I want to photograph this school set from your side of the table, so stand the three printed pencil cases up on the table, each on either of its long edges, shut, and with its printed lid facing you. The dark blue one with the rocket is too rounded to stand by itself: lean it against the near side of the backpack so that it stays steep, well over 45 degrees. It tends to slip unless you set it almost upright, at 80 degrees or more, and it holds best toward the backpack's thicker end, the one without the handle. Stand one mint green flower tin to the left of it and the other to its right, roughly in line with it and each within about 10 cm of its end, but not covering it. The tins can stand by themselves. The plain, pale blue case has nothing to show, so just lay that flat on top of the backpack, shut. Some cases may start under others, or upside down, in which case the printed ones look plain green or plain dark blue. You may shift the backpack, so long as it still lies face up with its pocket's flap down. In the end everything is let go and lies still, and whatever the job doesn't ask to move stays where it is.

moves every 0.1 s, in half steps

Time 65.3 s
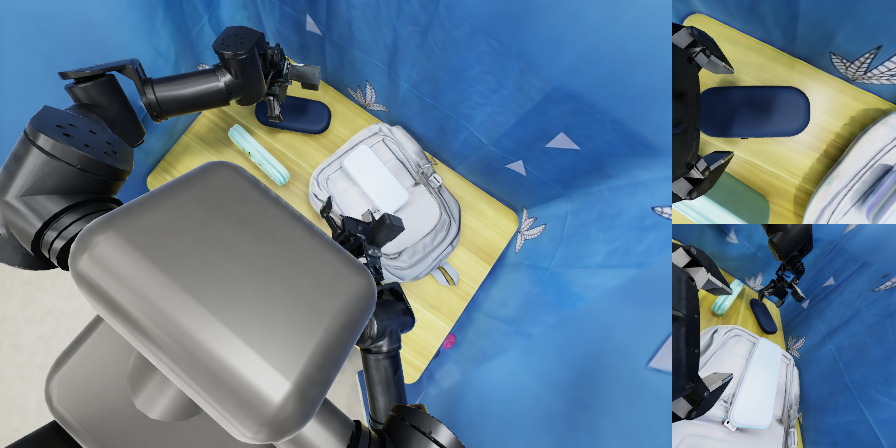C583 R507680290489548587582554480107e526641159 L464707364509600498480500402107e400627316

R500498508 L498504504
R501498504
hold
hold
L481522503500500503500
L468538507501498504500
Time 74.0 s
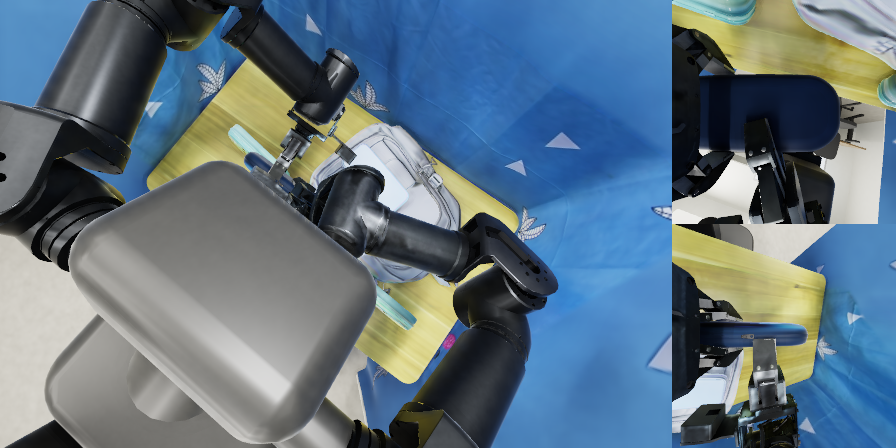C583 R475670292471581551563476574037e560617236 L463670296442526423508408463105e450591337

L500500500499500499514
hold
hold
hold
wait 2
L513496515
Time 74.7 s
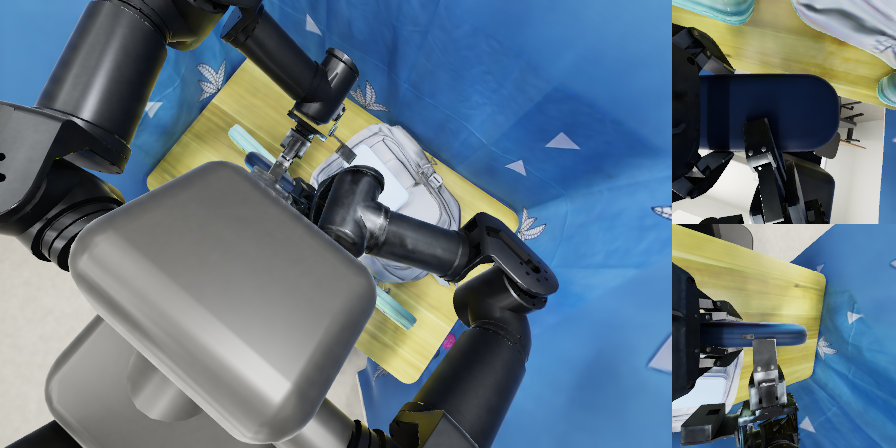C583 R475670292471581551563476573037e561617236 L463670296442525423508407464106e451591337

L524492530
R508518485494502500490 L531492534
R517536471489504499490 L525494531e533482492
R525550456479508500490 L515498519e530480492
R525552450474510501490 L505500512
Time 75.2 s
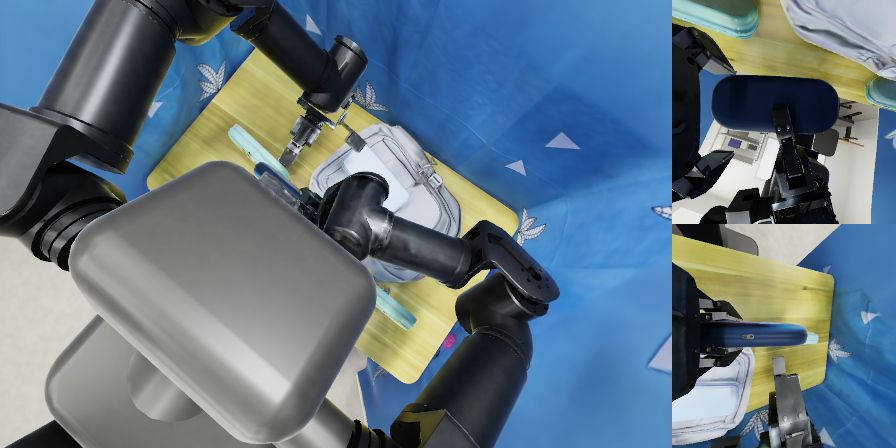C583 R479677286473586544566483573037e562619233 L468668302442525422508407464106e456588336

R525550453477510499490
R524552452475510499490
R520552453476512500490
R518546463480512499490 Le519488494
R507526475487506501490 Le520486493
